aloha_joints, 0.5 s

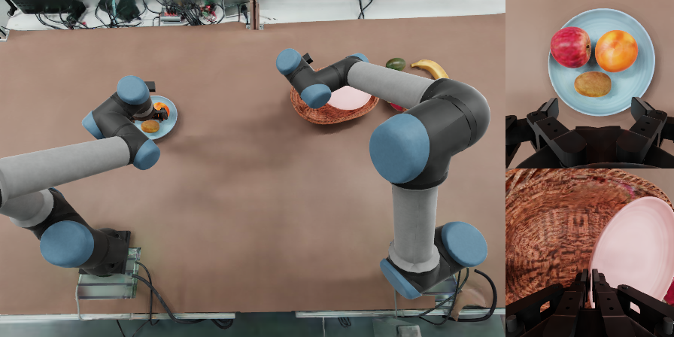R joints -152 -55 90 -120 -122 10, 569 -227 87, 17 -52 -84, 27 -79 54, 5. L joints -222 -87 131 -135 -71 -49, 448 409 121, 23 24 -94, 14 -97 -21, 85. Camera -101 4 1053, 36 3 -93, 0 -100 -3
[-3.882, -1.515, 2.279, -2.348, -1.235, -0.847, 1.00, -2.659, -0.954, 1.575, -2.086, -2.134, 0.180, 0.06]

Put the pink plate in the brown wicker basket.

[-3.882, -1.515, 2.279, -2.348, -1.235, -0.847, 1.00, -2.660, -0.938, 1.593, -2.127, -2.135, 0.165, 0.00]
